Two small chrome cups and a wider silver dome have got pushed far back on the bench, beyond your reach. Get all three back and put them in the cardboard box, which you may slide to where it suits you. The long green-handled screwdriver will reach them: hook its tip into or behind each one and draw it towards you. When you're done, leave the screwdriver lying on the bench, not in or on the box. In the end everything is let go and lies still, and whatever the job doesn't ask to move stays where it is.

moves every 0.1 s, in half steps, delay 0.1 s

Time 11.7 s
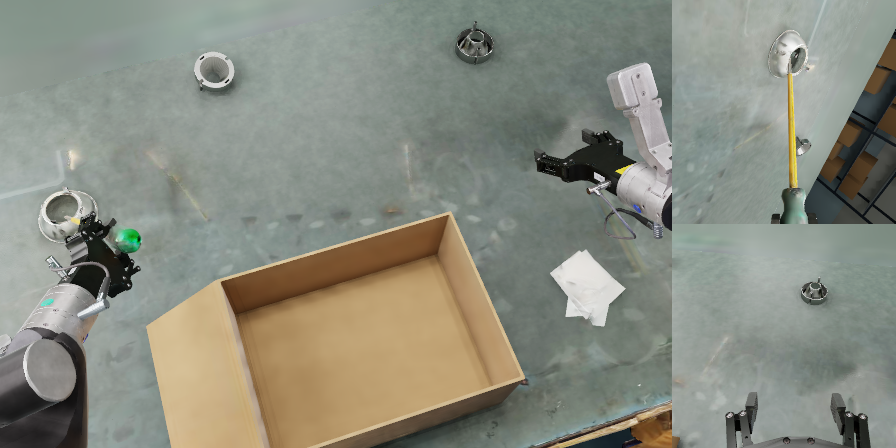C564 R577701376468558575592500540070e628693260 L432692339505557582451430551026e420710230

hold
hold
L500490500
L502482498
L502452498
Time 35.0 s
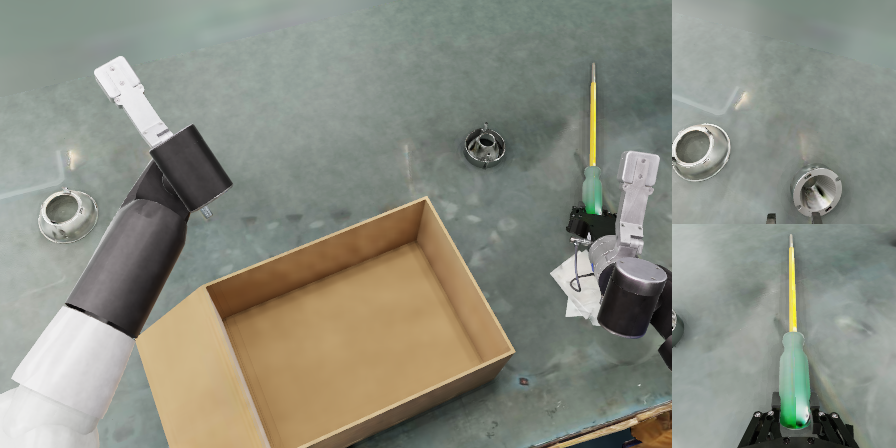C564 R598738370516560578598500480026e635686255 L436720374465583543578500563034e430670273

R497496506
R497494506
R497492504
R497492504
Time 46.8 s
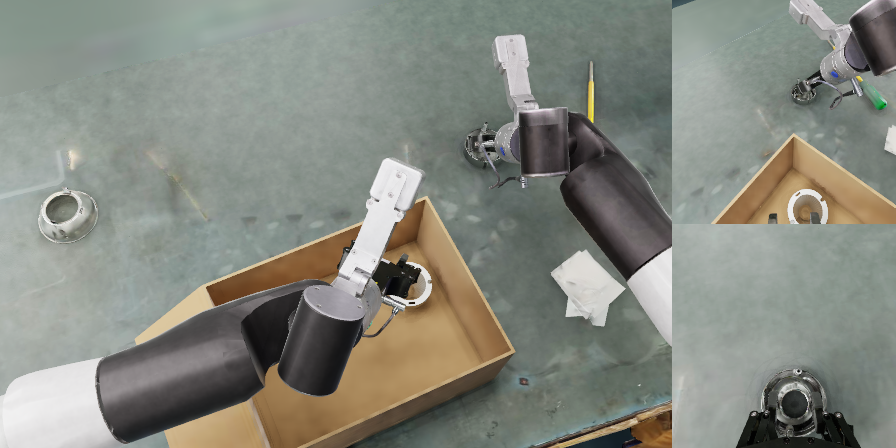C564 R560734400496583556600500508032e601675293 L515697334531571564590500457031e420662268

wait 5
R500486500 L481502503500496500500
R500474500 L463504507498492500500
R488440488502490502490 L419508514496486501500
R477414476502480502490 L386512520496482501500
R460402458506466503490 L365514523496478499500
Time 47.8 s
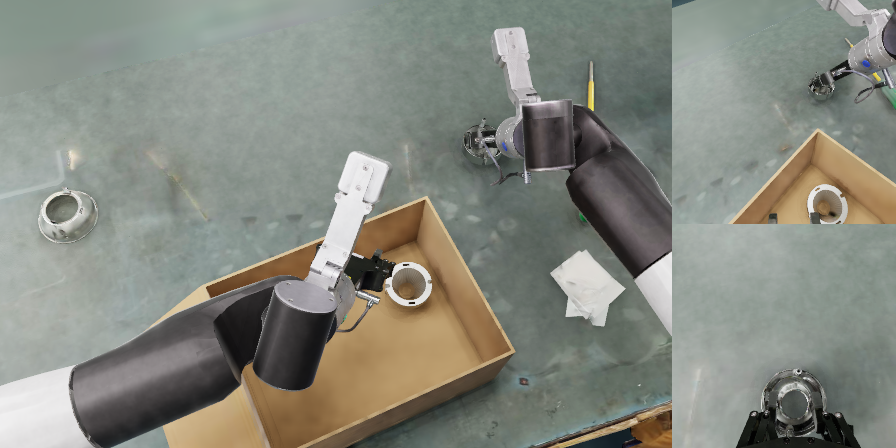C564 R555722395488583555598501519032e606672292 L497699337524573565594499466031e412662261

R444402443509454505490 L362514520496478499500
R441408433509450505490 L359514522494478501500
R441408431507450505490e545446480 L359514522494476501500
R436416426507450505490e537442483 L357516524496476501500
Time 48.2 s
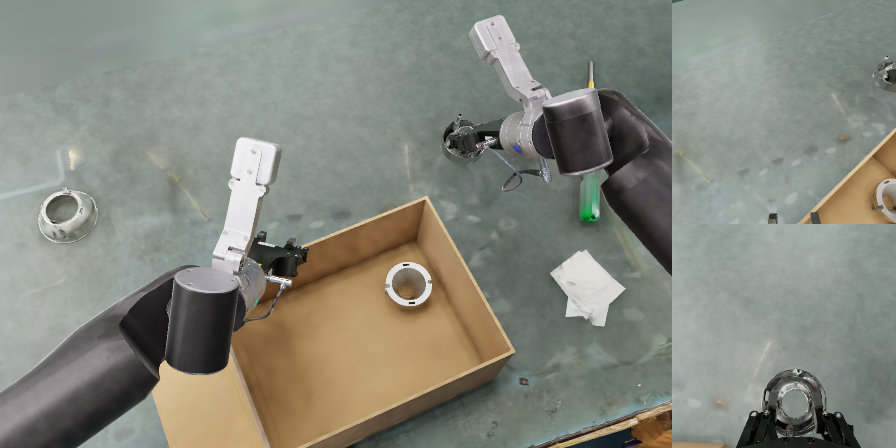C564 R542706383466579551586505550032e614666289 L473701341515575565598498479031e403661251

R438422426510454503490 L357518524496476501500
R429444417508458503490 L358522528494474501500
R422462410506460503490 L362526532494472501500
R419482403504462503490e511476494 L365532537492468501500e497520490
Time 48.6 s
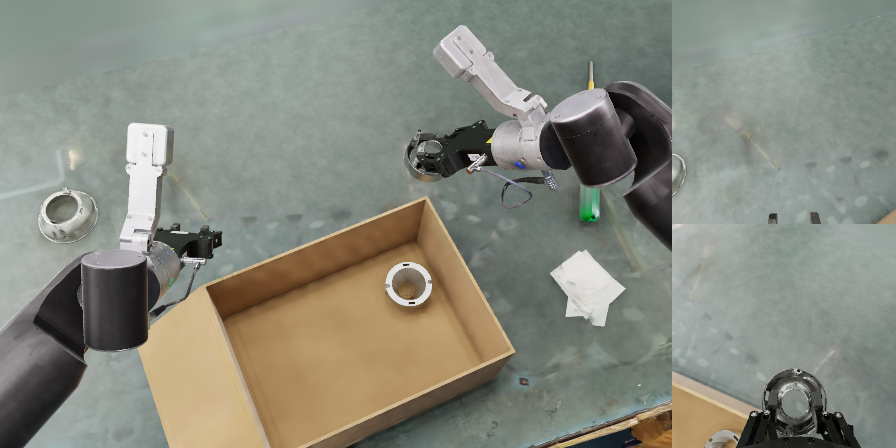C564 R524693363446575540563504577032e618659286 L441705348501577564600498500031e398662243

R417492403506466503490e507478495 L369540541492468499500e505524505
R419496401506468503490 L380550547492466499500
R418500399504468503490 L381554551490464501500
R414502398504468503490 L391554553490464501500
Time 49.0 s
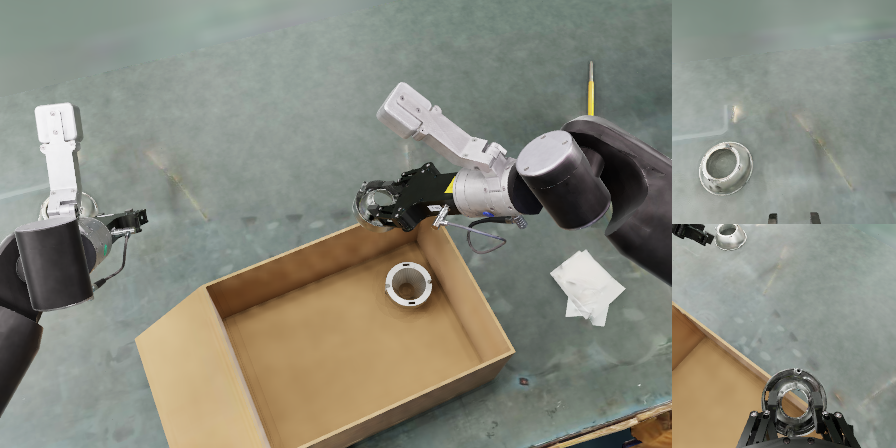C564 R507692343436572529544502590032e617657287 L415715358486581557597499526031e401665246

R412504396503468505490 L397552552492466501500
R414506398504468503490 L429536540494476499500
R414508398504468503490e464488523 L456524526496484499500
R417536407501470496490e451490529 L480510513498492500500
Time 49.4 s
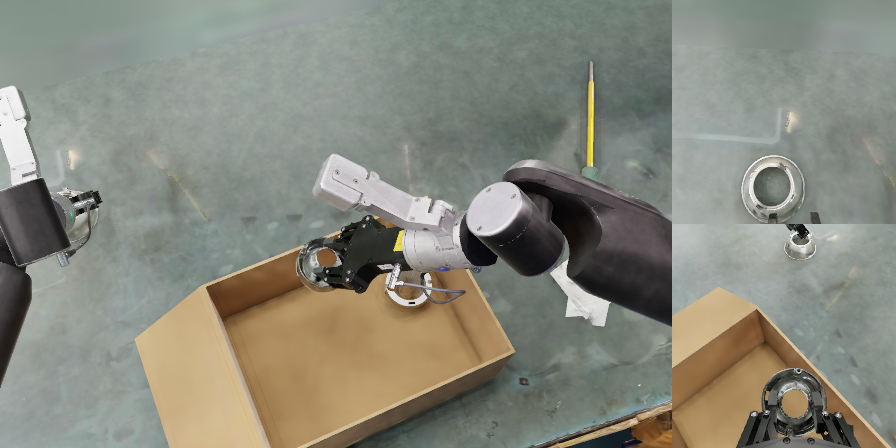C564 R489694322430570516522501597032e610657291 L401721365477583551591500541031e405666253

R427560419502472488490 L497504504
R447596450499482482490
R467622475495492477490
R483628491496498475490
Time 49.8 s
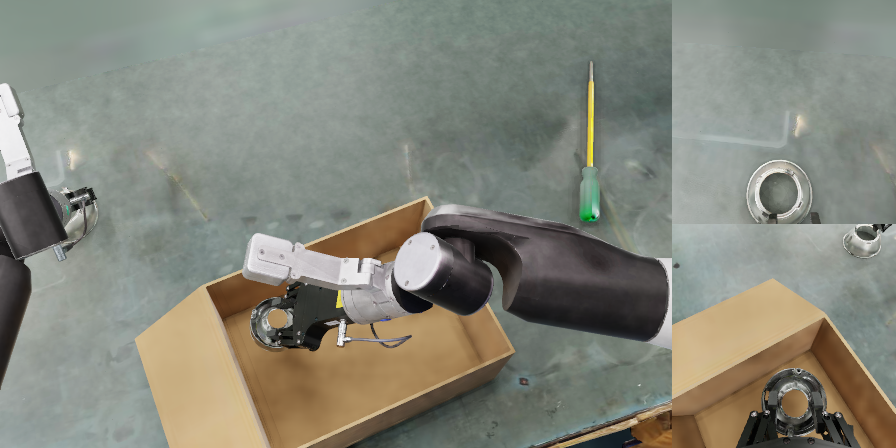C564 R480710314436577508512499599032e600659296 L401722365477583551591500541031e406666254

R489620494495500477490
R497592495498500488490
R501570496e486512502
R502546498e494502501
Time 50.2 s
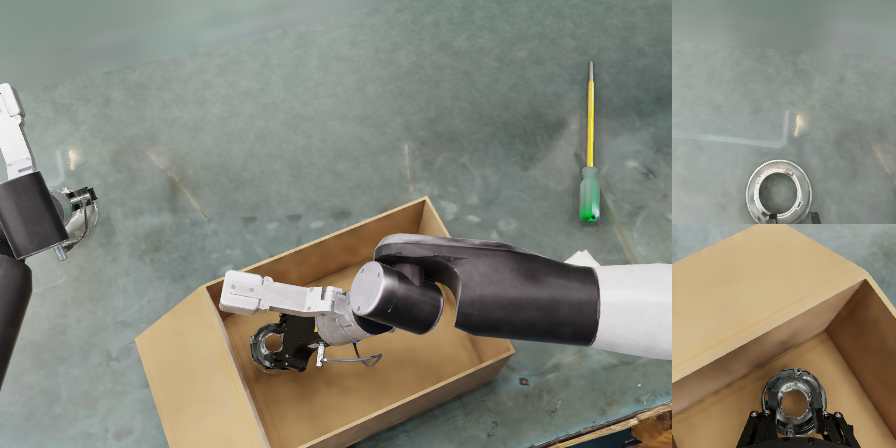C564 R478729313443582507512500599032e593663298 L401722365477583551591500541031e406666254

R504530501
R502512502
R502506500
R502504500
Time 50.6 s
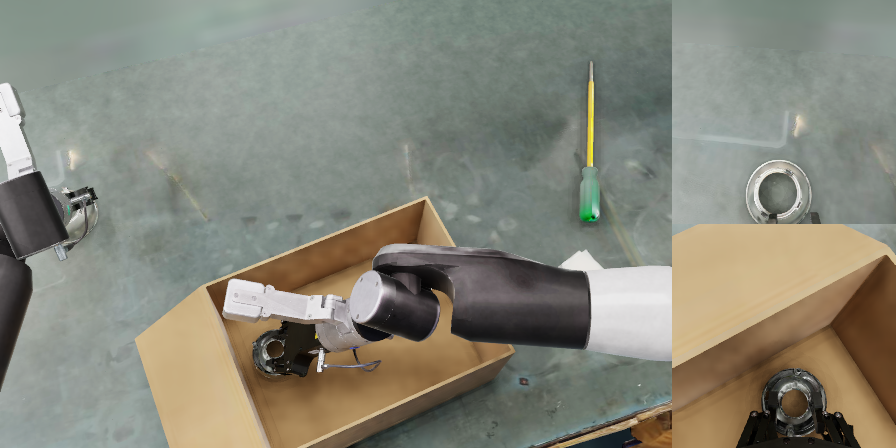C564 R478732313444582507512500599032e592664298 L401722365477583551591500541031e406666254

R502504500
R502504500
R502504500
R502504500
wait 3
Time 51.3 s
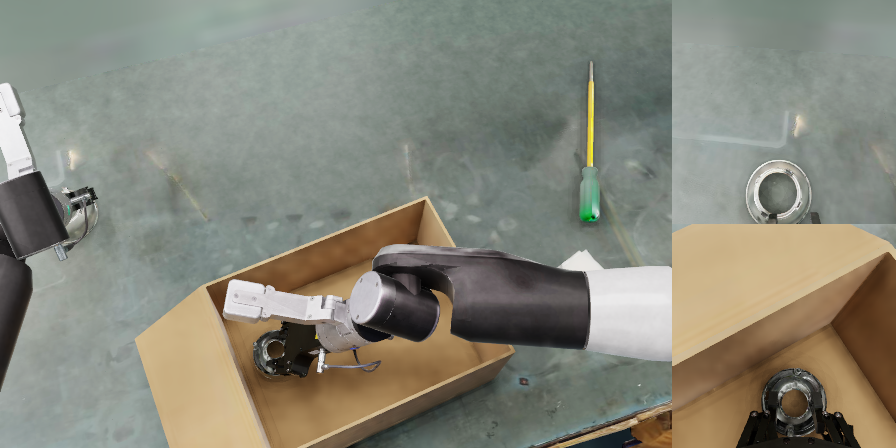C564 R478732313444583507512500599032e592664298 L401722365477583551591500541031e407666255

hold
R500500500500500498520 L501510508
R500500500500500498520 L502520516
R502498500500500500517 L502542527
R502498502500500500505 L503558537
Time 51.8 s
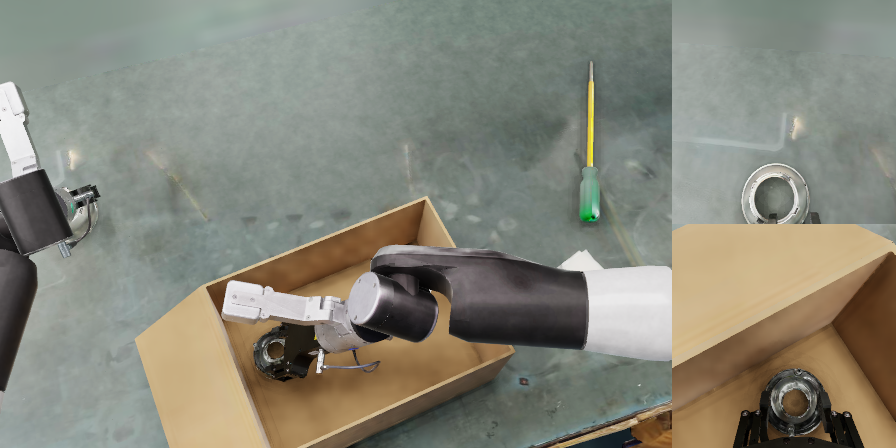C564 R478733313445583507512500599050e592664298 L401725369477583551591500541031e409667257

L502558531
L497546520
L492530511
L495520507
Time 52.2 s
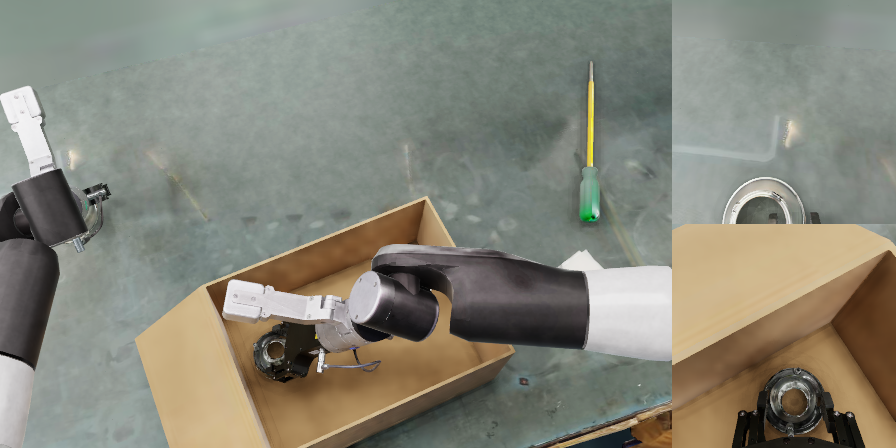C564 R478733313445583507512500599051e592663298 L401735374477583551591500541031e415669263

Re498488502 L497510504
Re498488502 L498504500
hold
hold
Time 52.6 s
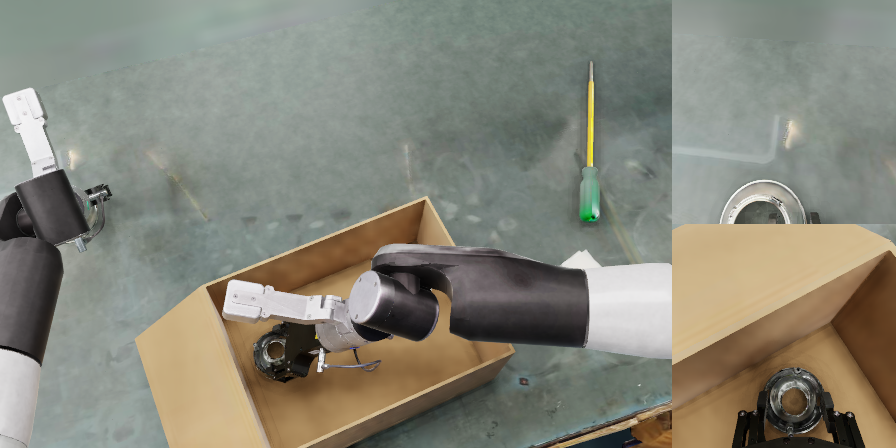C564 R478733313445583507512499599051e592662299 L401736374477583551591500541031e416670264

hold
hold
R500486500 L498502500500500502469
R500472500 L498502500500500502469
R502434500501500504500 L500502500500500500481
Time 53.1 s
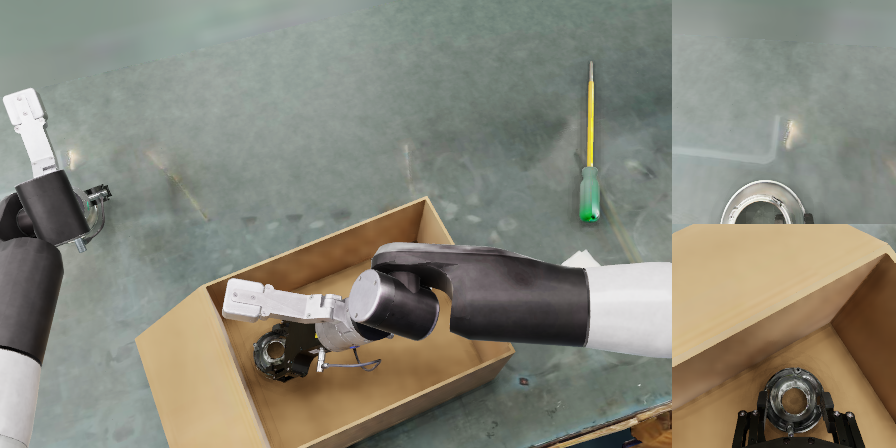C564 R478728313444583507512500599051e594660298 L401736375477583551591500541011e416670263

R504402501501500508500 L500502498500500500490
R511380508503502519500 L500502498500500500490
R519372509504502525500 L500504498498500500490
R519404509503502519500 L500504498
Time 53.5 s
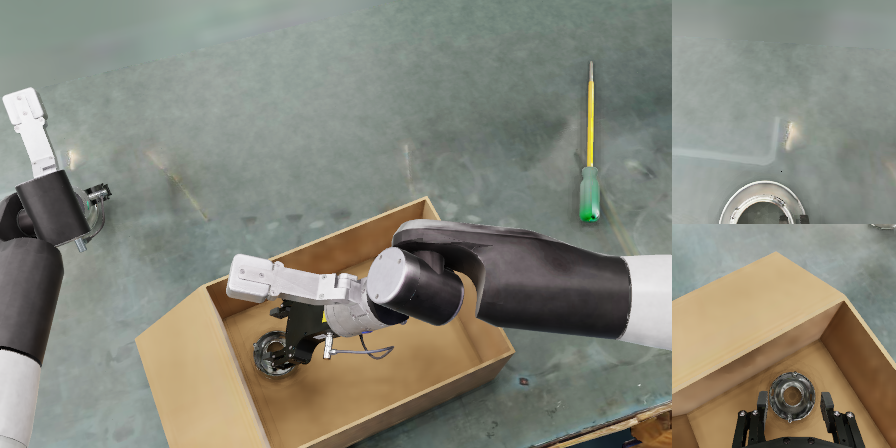C564 R480708313436576508512501599051e599655297 L401735375477583551591500541011e416670263

R513436508504502513500 L501504496
R506472501501500506500 L501504496
R502490500 L501504496
L500504498
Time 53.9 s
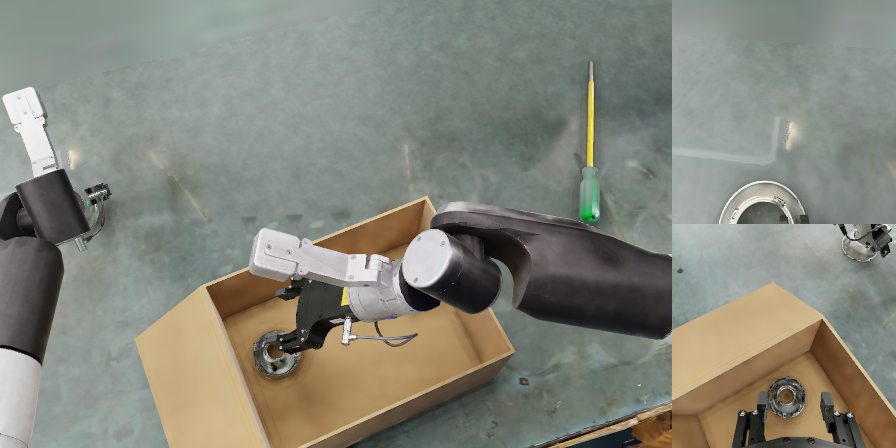C564 R482701314432573509513500599051e605653294 L401735375477583551591500541011e416669264

L500504498
L501504496
L501504496
L501504496
L501504496
L501504496
L501504496
L500504498
hold
R517498509500508500500 L500490498
R534496515500516500500 L500478498
R573496529500530500500 L515440494502508500490
R601496539500544500500 L530406490506516499491
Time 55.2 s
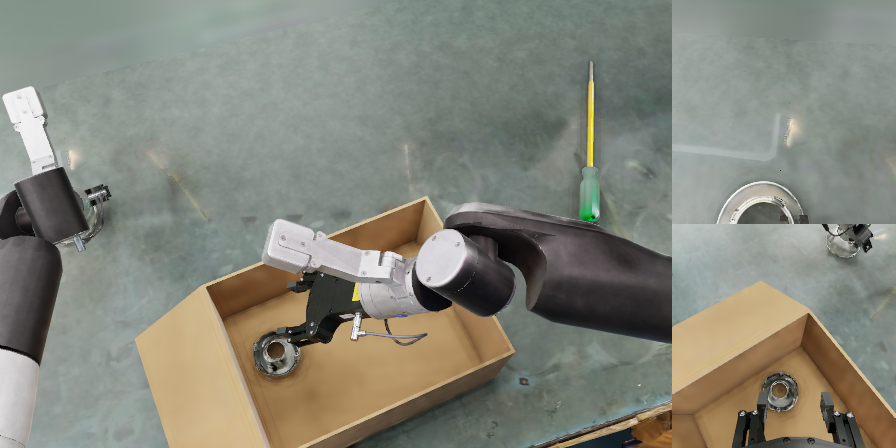C564 R489699318433572518525500597051e611654290 L402732373478584550592501539010e413668261

R620496548500550500507 L555394480510530499491
R623494546500550500507 L575398469512540500491
R624494550500552500507 L584400464512544498491
R624492550500552500500 L584400462512542498491
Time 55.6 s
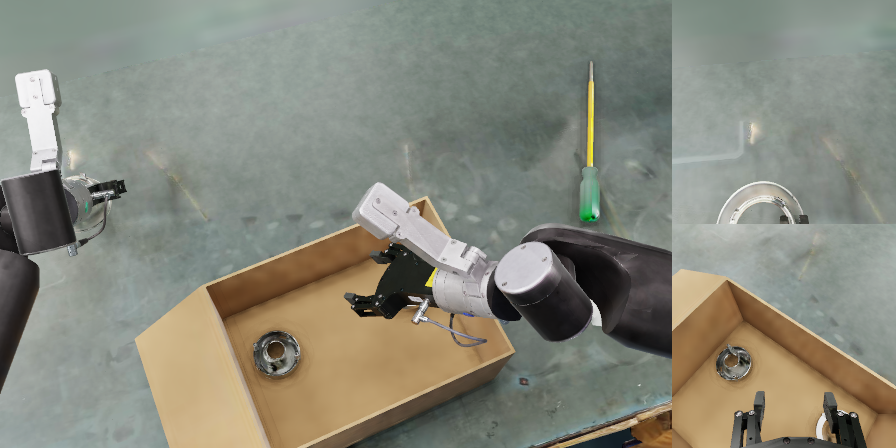C564 R514698329444572542560500580058e626654279 L417713366494581559599498513010e404663252

R624490550502554502505 L589408458512540500491
R624490550502554502500 L595416455512540500491
R625492546500552500506 L604436451510538497491
R624492548500552500500 L609450445510534499491
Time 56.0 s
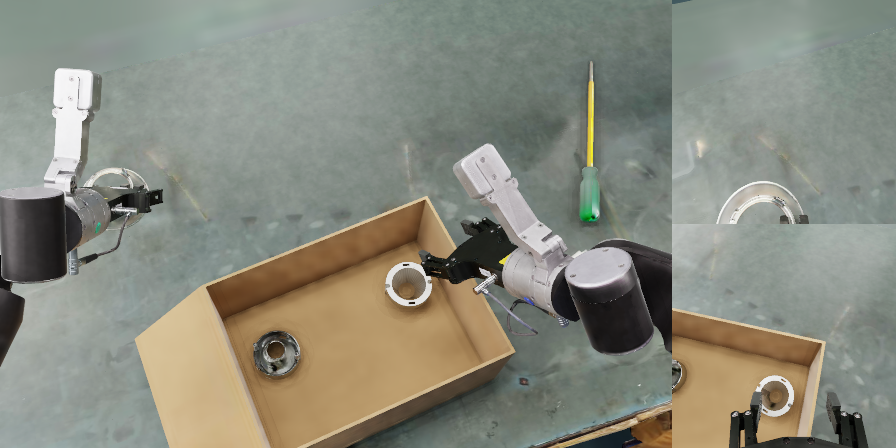C564 R540696340464571561586500551064e635655268 L438698356513577563599496484010e399659245

R618492548500550500505e519512466 L612470441508532499491
R615494545500548500500e514512476 L614482442508530499491
R581502530500534500500 L616490440508526499491
R552502518498522500500 L616494438506526499491
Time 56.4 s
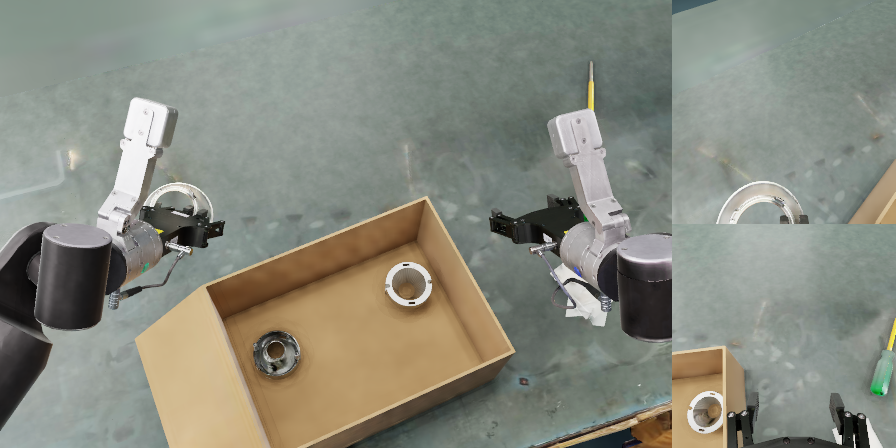C564 R563694349487571570598499519068e639656262 L464694342528573562592498461010e398659242

R523502507498510500500 L616496438506528499491
R508500503 L620496439506528499491
L622498437506526499491e513496524
L622498437507526497491e517498533
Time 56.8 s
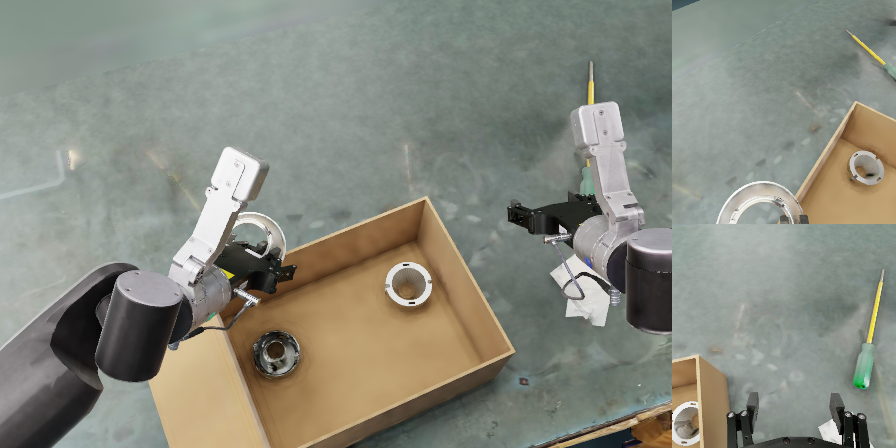C564 R565694350489571570599499516068e639656261 L485695331539571559585498447010e399660245

L613518444504526503491
L606544451497524506491
L577586471488516510491
L548612493484508516491
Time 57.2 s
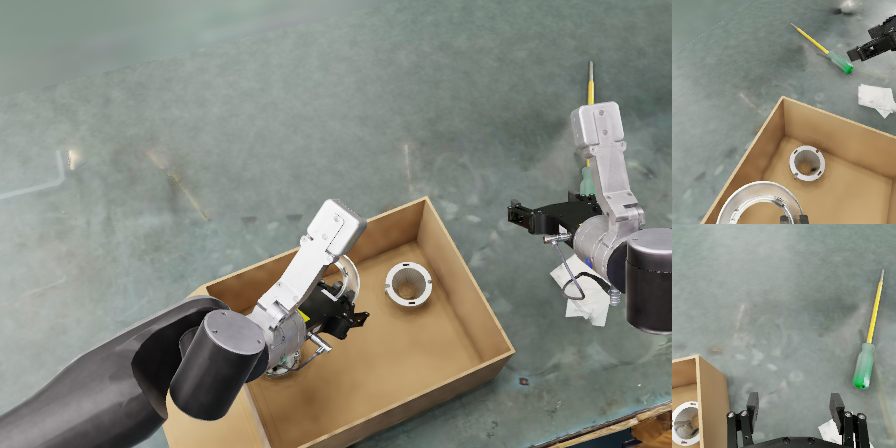C564 R565694350489571570599499516068e639656261 L505704321544574551575500434010e405663254

L524620503482502516491
L515612506484502512491
L507586505491502507491
L506562501
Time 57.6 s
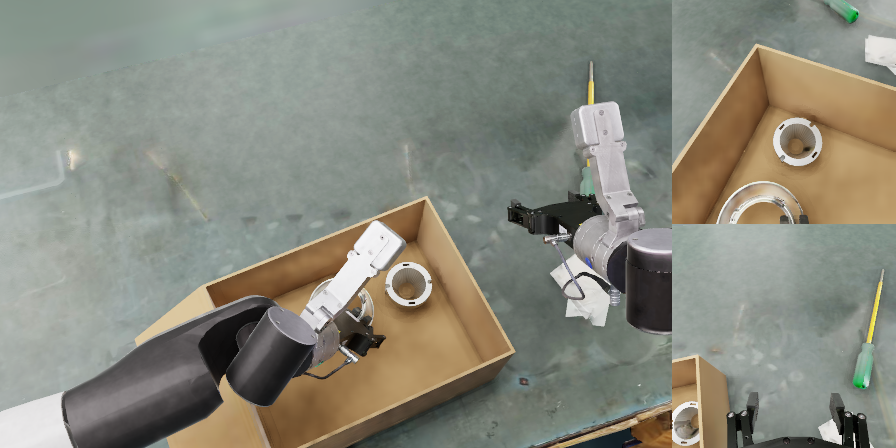C564 R565694350489571570599499516068e639656261 L508728322537583542574501433010e412670260

L504538501
L502524500
L501508504
L503500505
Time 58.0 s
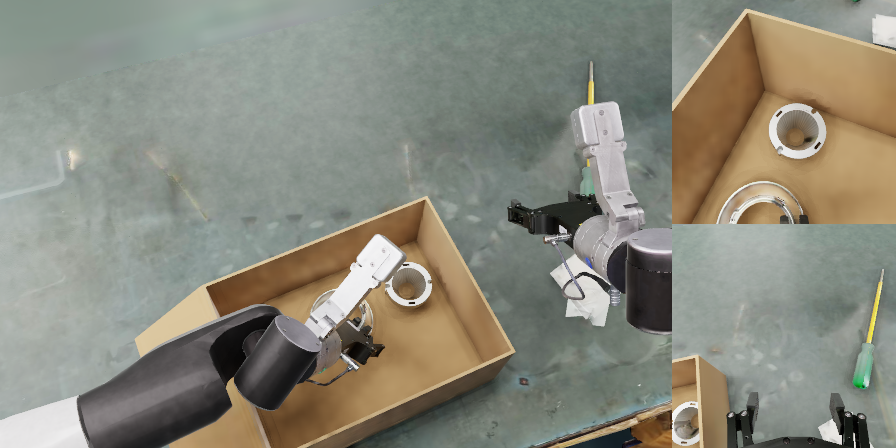C564 R565694350489571570599499516068e639656261 L508733322537583541574500433010e413672260

L503496505
L503496505
L503496505
L503496505
L501496504
L501496504
L501496504
L501496504
L501496504
L501498504
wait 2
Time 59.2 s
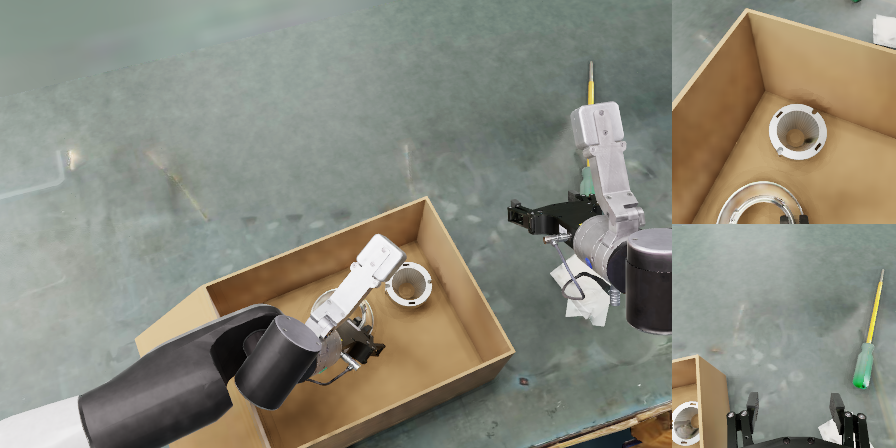C564 R565694350489571570599499516068e639656261 L508733322537583542574500433010e413672260

hold
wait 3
L500498500500500500523
L500500500500500500523
L500500500500500500518
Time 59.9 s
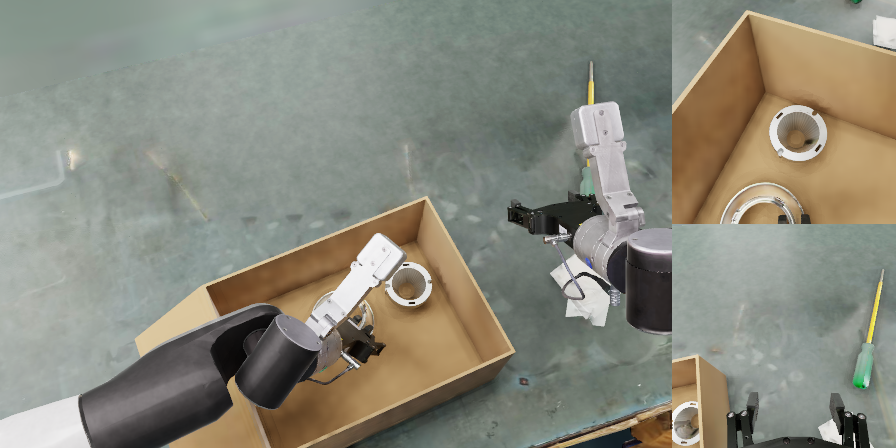C564 R565694350489571570599499516068e639656261 L508733322538583542574500433030e413672261

hold
hold
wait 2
L500488498
L500474498
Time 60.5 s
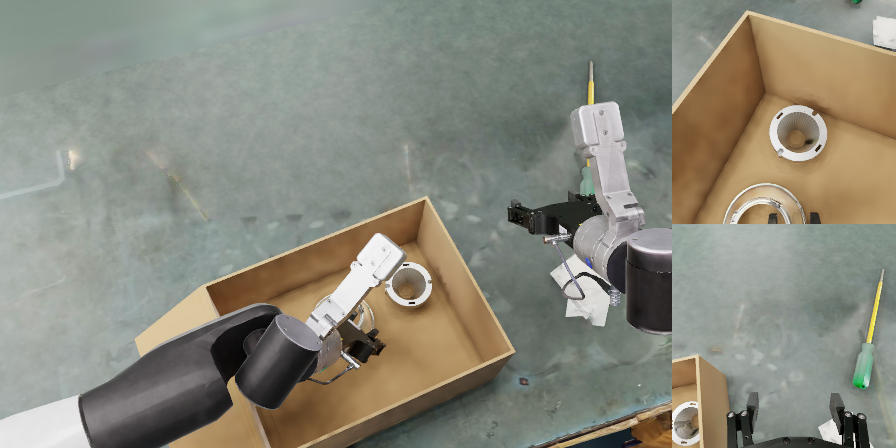C564 R565694350489571570599499516068e639656261 L508731322538583541574500433031e413671261

L498438500504500499500
L496410499507500497500
L488384500514498490500
L480372499521498483500
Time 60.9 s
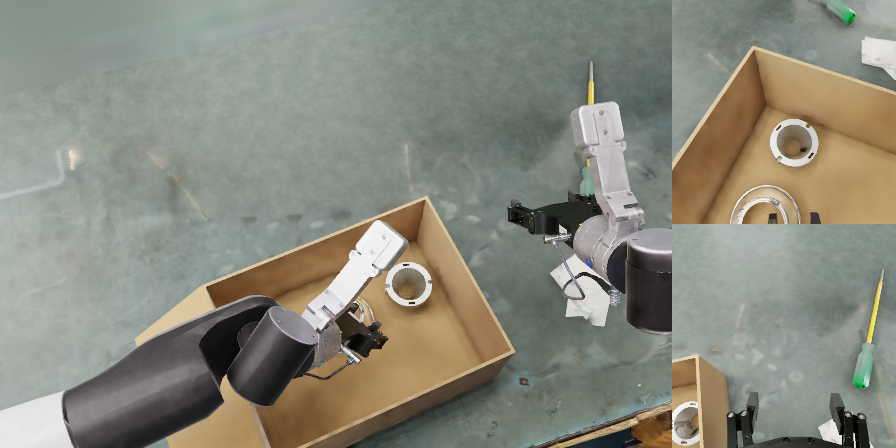C564 R565694350489571570599499516068e639656261 L508716321541580545574499433031e410666258

L445390516518490486505
L418414533512482490505
L400440546507478493528
L396460549503478496526
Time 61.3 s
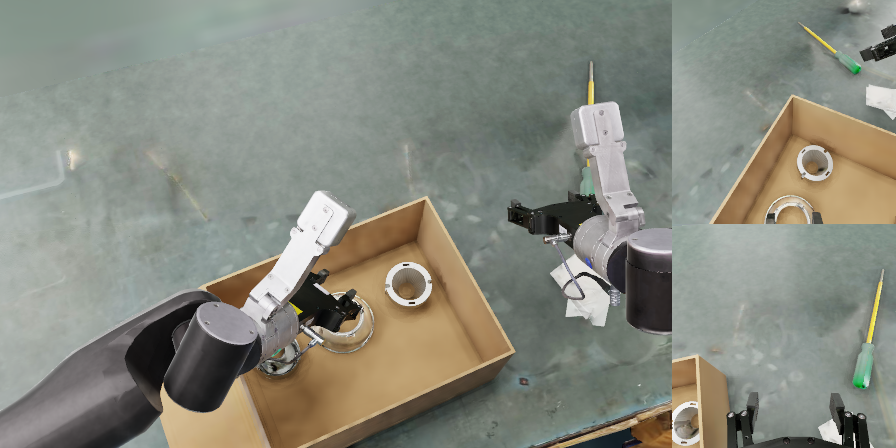C564 R565694350489571570599499516068e639656261 L494697327542571556580499441044e402661250

L417478540500482500525
L446484526502488500512
L476492511500494500506
L489496504
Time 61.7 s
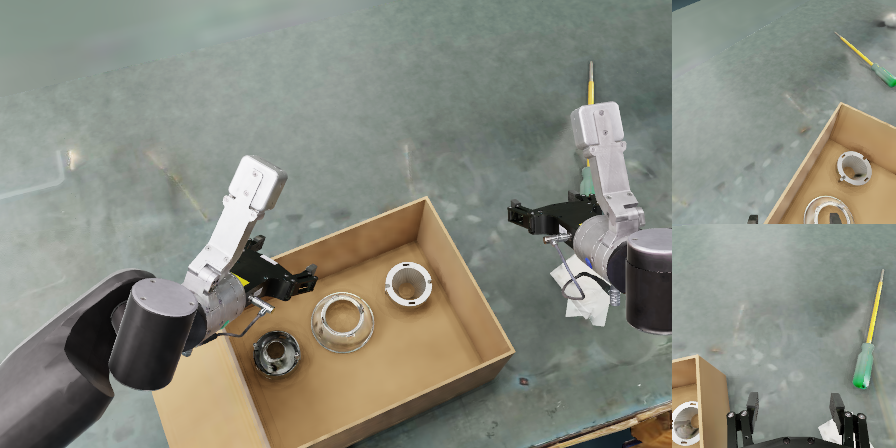C564 R565694350489571570599499516068e639656261 L482694333537571560586498448068e399659244

hold
hold
hold
hold
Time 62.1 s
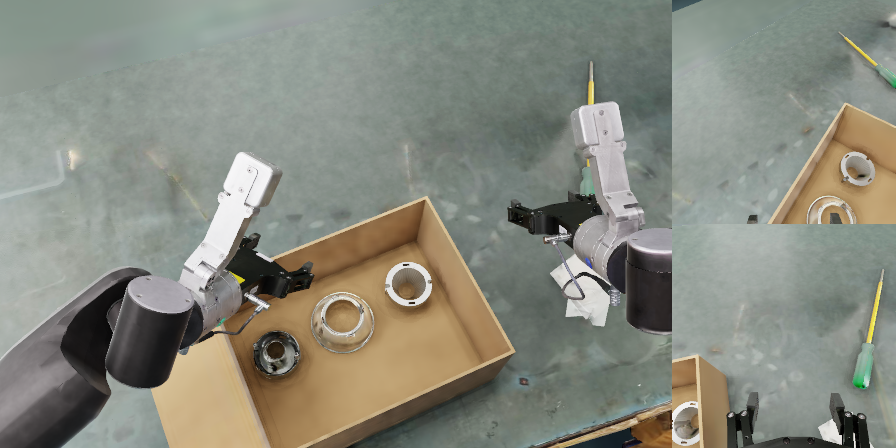C564 R565694350489571570599499516068e639656261 L482694333537571560586498449068e398659244

hold
hold
hold
hold
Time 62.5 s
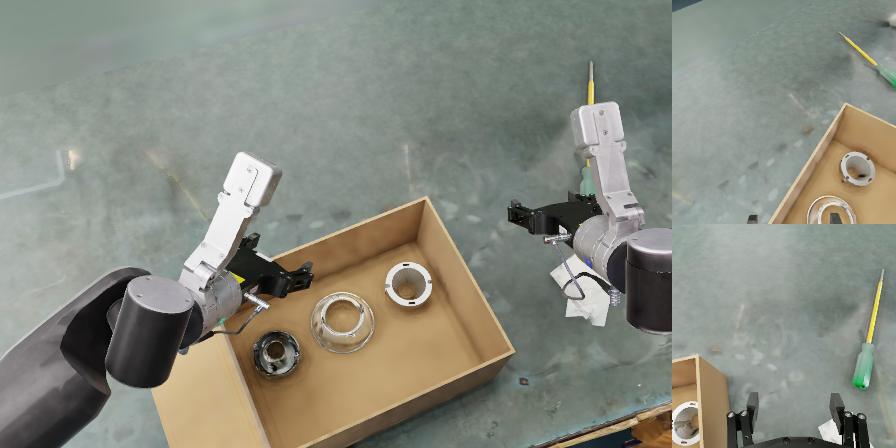C564 R565694350489571570599499516068e639656261 L482694333537571560586499449068e398659244

hold
hold
hold
hold
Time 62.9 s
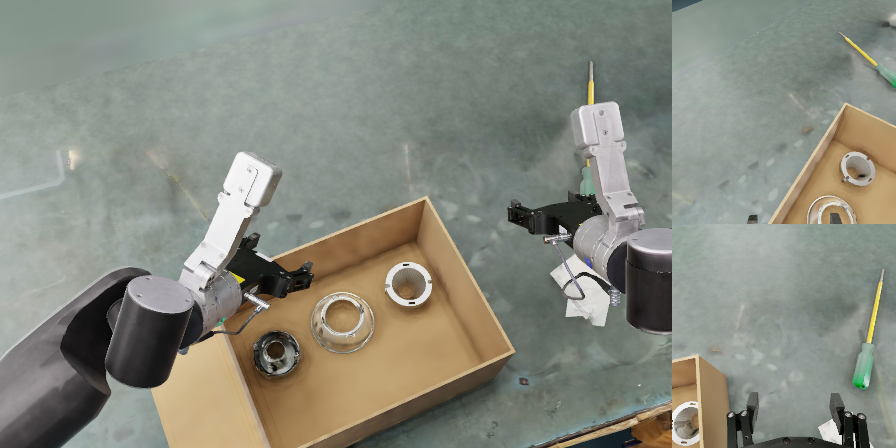C564 R565694350489571570599499516068e639656261 L482694333537571560586499449068e398659244

hold
hold
hold
hold
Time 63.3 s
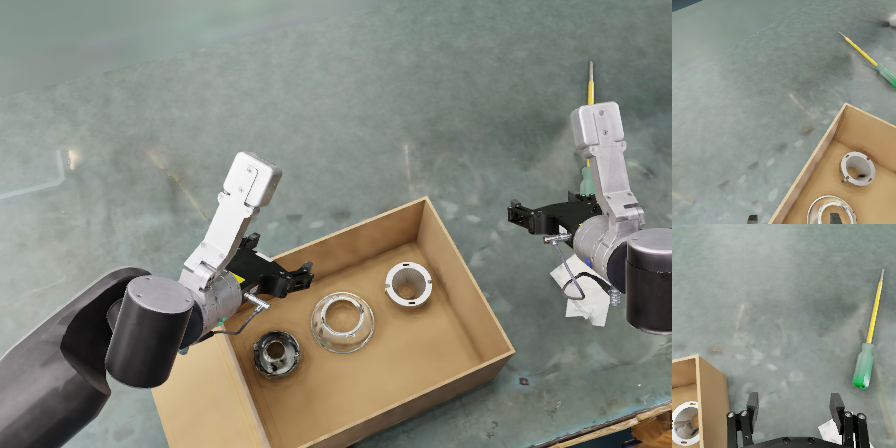C564 R565694350489571570599499516068e639656261 L482694333537571560586499449068e398659244

done
